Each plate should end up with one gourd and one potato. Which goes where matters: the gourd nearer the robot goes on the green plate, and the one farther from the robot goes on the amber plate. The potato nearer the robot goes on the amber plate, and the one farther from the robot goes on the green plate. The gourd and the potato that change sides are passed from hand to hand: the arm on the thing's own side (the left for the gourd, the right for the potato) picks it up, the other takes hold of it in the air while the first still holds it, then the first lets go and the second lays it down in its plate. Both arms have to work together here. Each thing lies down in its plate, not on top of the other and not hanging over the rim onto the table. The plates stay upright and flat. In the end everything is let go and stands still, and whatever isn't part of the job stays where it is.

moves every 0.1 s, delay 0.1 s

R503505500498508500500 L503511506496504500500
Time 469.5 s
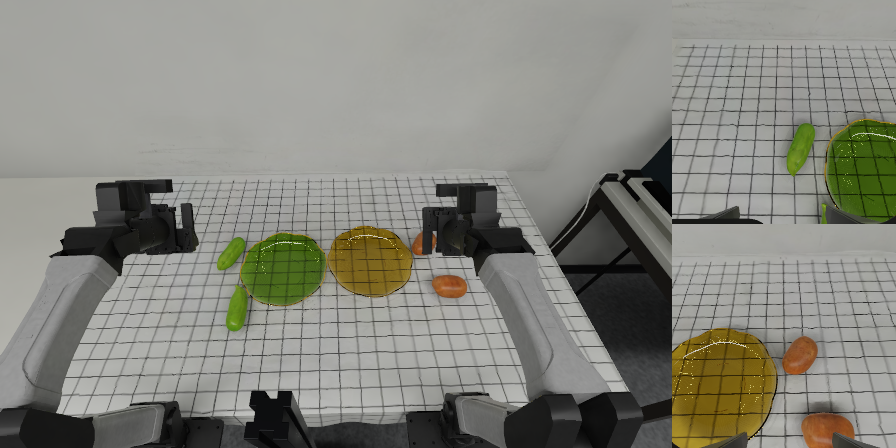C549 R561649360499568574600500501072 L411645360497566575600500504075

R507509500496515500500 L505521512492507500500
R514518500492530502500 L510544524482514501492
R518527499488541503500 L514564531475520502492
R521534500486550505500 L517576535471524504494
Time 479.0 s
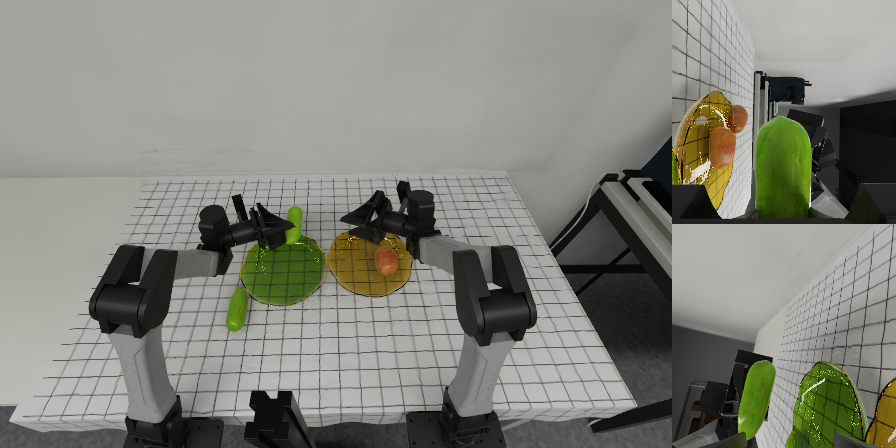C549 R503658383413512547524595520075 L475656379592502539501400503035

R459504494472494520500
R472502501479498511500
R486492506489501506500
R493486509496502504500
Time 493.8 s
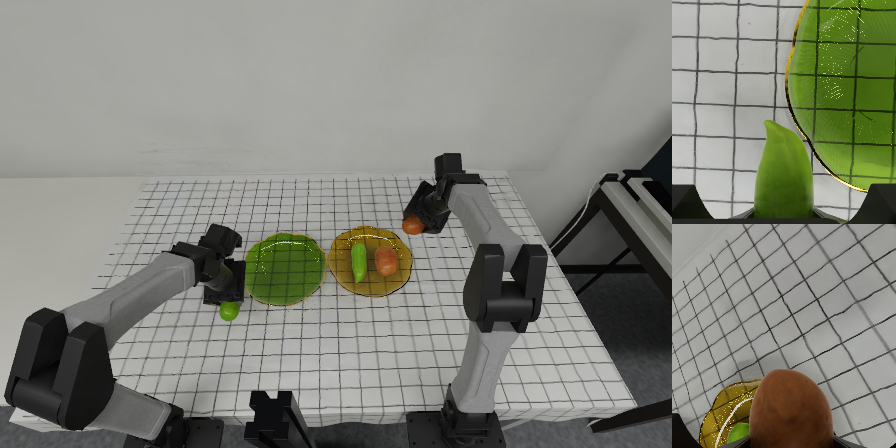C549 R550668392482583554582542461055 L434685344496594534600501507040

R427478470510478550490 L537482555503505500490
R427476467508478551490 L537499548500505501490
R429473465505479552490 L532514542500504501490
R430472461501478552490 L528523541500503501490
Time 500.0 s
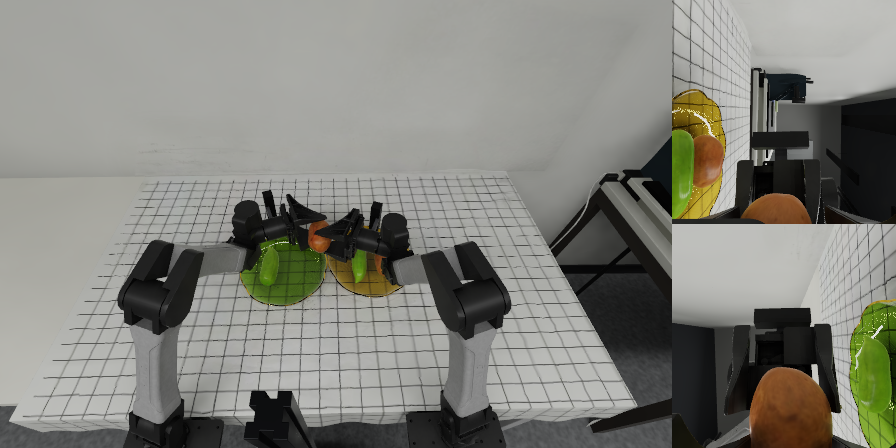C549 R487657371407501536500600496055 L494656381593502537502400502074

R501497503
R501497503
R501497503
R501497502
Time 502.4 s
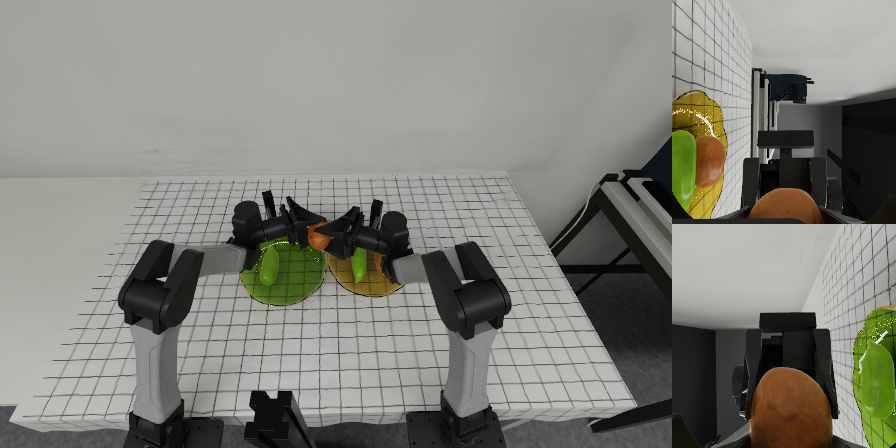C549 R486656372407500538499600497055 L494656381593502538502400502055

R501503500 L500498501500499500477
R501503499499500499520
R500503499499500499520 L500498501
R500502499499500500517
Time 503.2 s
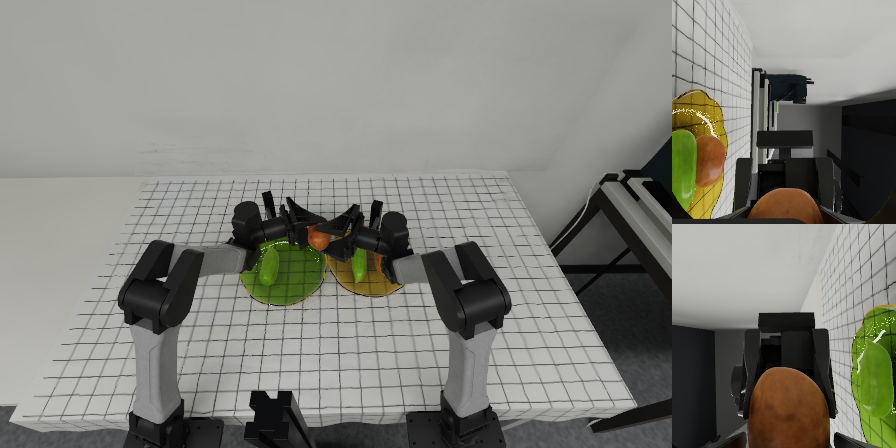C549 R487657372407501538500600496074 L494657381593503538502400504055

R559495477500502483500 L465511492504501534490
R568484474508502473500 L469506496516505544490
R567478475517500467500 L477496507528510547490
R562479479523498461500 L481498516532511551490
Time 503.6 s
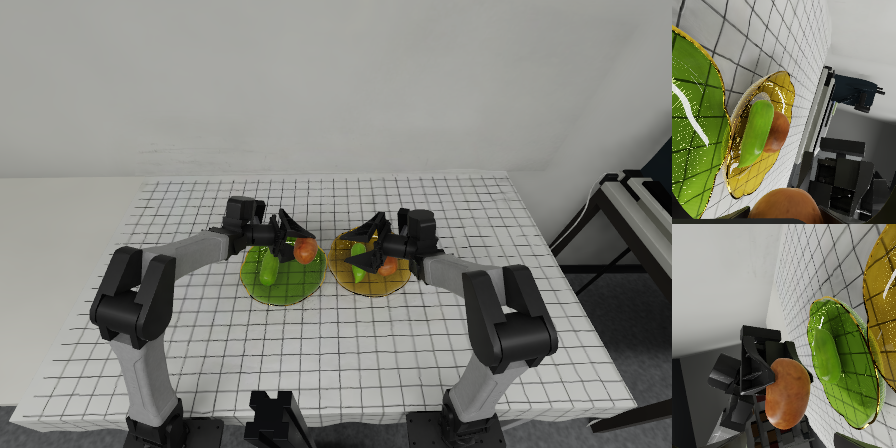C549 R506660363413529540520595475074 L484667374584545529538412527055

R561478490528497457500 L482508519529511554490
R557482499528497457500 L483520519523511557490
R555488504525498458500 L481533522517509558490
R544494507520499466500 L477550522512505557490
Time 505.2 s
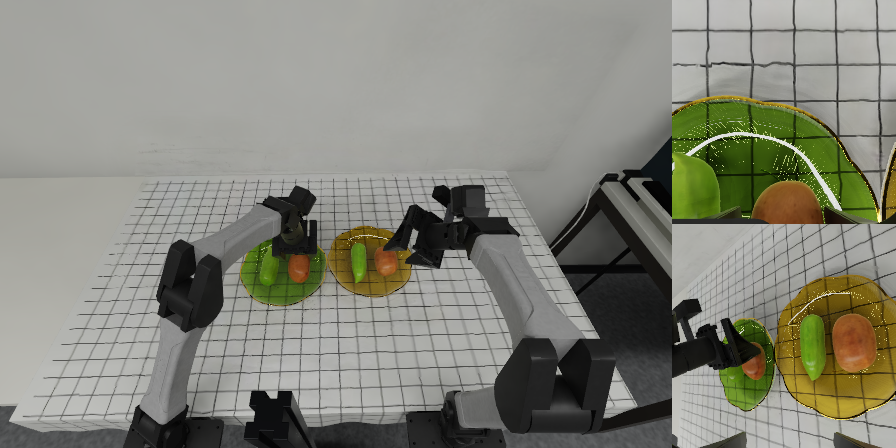C549 R534653356445567550576565497074 L473693380502592539600498501072

L506497510497503504500
L507471511499503503500
L508447513503502500500
L498433499507502499500
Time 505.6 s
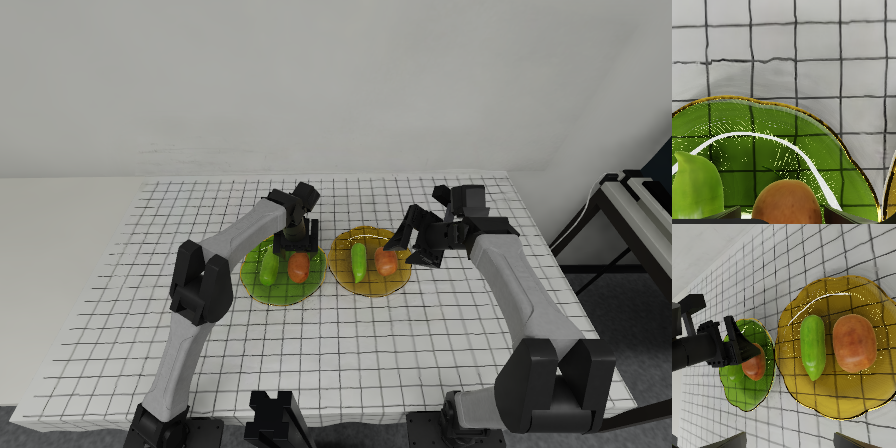C549 R534653356445567550576565497074 L472689380498595532600502501072

L490433487510502498500
L480445472509502500500
L476448467510502500500
L482459476510502500500
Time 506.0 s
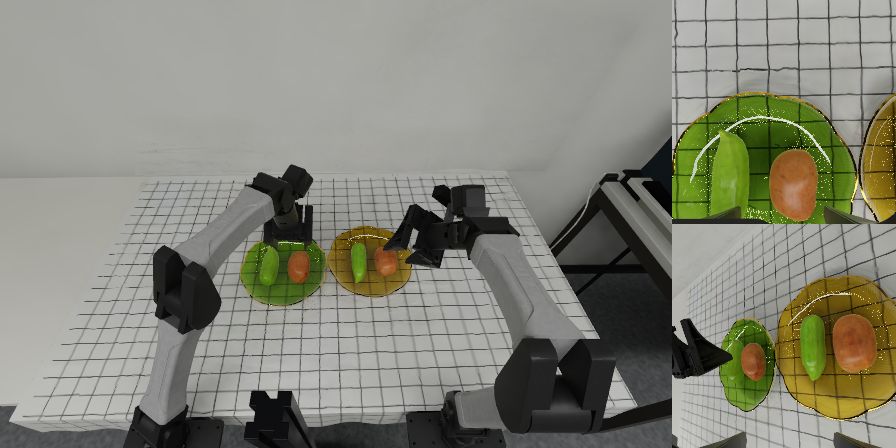C549 R534653356445567550576565497074 L469672376499592539600501501072

L486473483507502501500
L492487491504502501500
L495495494502502502500
L498495497
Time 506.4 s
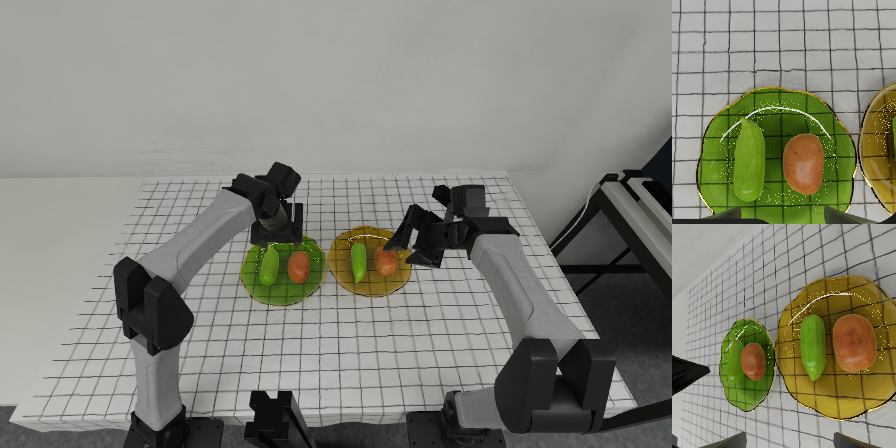C549 R534653356445567550576565497074 L465665371499590544600501501072

L499492498502502500500
L500491499503502500500
L499491499503502500500
L499491498
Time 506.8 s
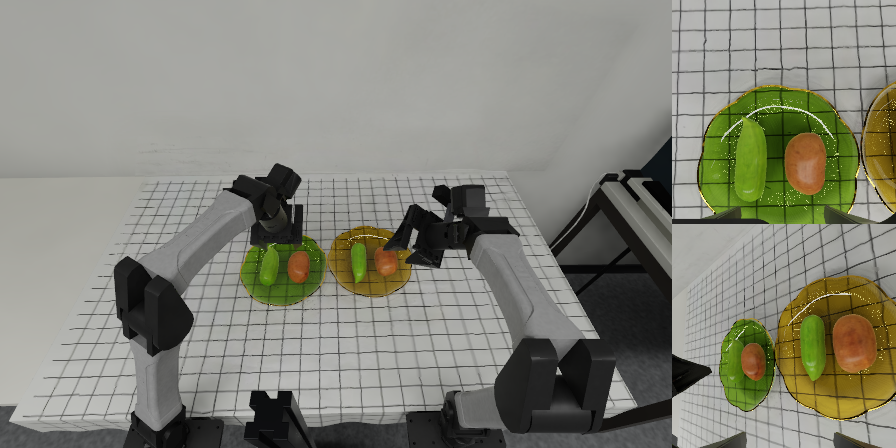C549 R534653356445567550576565497074 L465665370499590544600501500072

L500493499
L500497500
hold
hold
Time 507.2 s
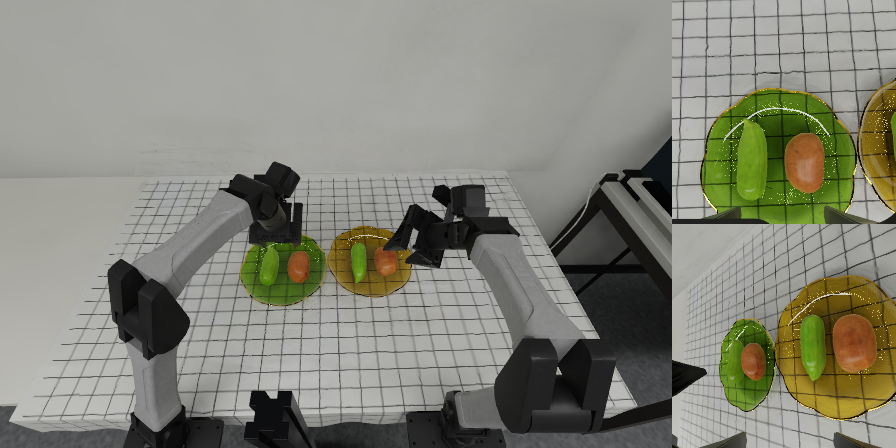C549 R534653356445567550576565497074 L465663370500589546600501499072

hold
hold
hold
hold
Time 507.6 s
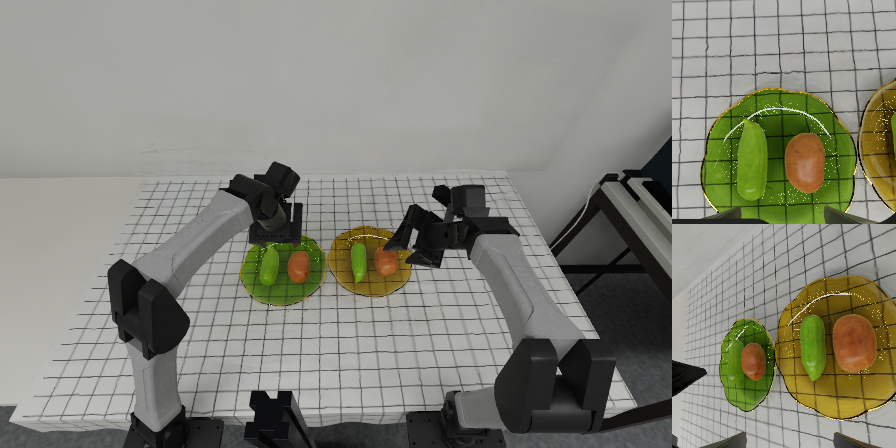C549 R534653356445567550576565497074 L465663370500589546600501499072

hold
hold
hold
hold
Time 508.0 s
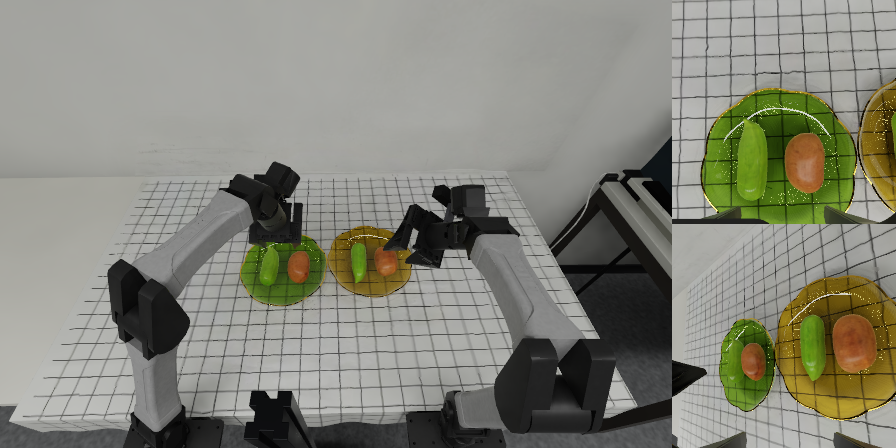C549 R534653356445567550576565497074 L465663370500589546600501499072

hold
hold
hold
hold
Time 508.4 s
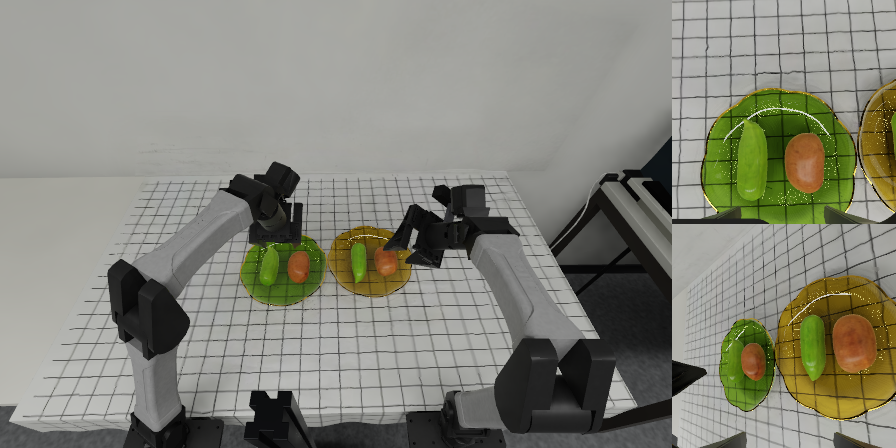C549 R534653356445567550576565497074 L465663370500589546600501499072

done
